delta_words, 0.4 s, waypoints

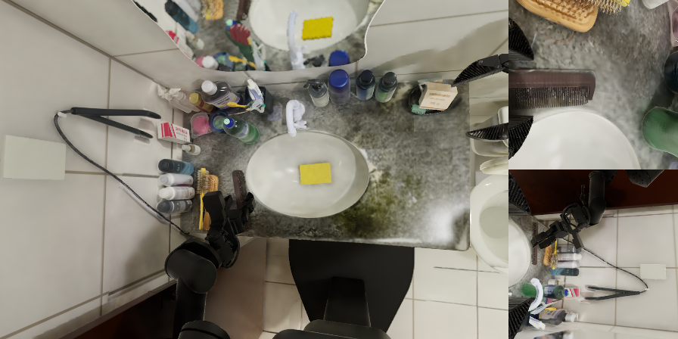R 185 621 134, -96 18 -22, -22 0 98, 84. L -344 968 -38, -7 86 50, 99 0 15, 59. Camera 982, -29 95 5, 96 29 0

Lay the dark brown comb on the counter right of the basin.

R right 0 close 1 L left 1 up 1 away 1 tipaway 1 close 37
